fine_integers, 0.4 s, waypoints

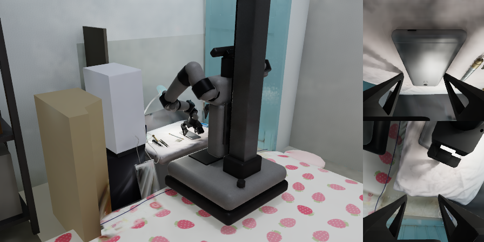R 384 -295 160, 9 23 -97, 93 34 16, 69. L 424 -144 84, 34 -4 -94, 9 100 -1, 88. Camera -1073 1162 894, 72 -60 -34, -64 -77 0
38369,-29477,16045,-17336,-25246,-3696,6927,42435,-14401,8351,1208,27899,-414,8843

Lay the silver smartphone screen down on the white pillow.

38372,-29462,16051,-17339,-25259,-3688,7010,42209,-13596,9405,1020,27990,-222,9000
